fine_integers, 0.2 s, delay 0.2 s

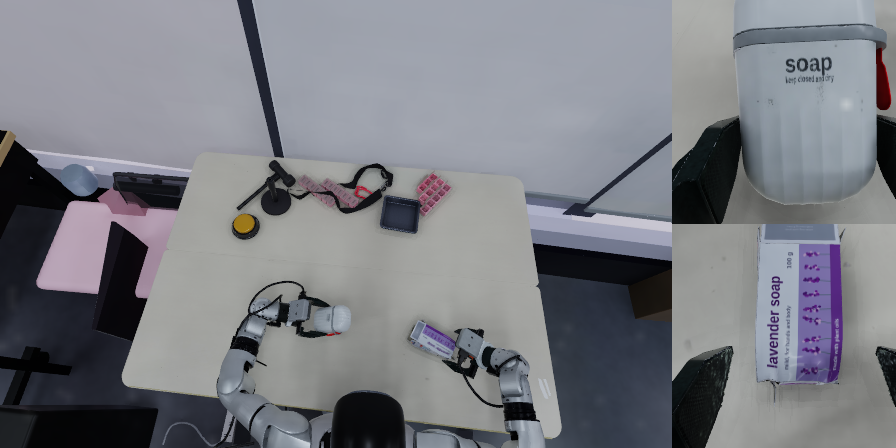R 226 -241 57, 27 59 -76, 90 -43 -1, 81. L 271 94 74, -4 -94 -35, -100 4 0, 67. Camera 71 57 1116, 42 2 -91, 6 -100 0
22596,-24139,5721,-22370,-13952,-8144,8102,27059,9362,7421,14322,-14922,9973,6739

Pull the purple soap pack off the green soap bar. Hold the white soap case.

22902,-23803,4735,-21911,-13547,-8898,8146,27000,9360,7358,14322,-14852,9965,2636
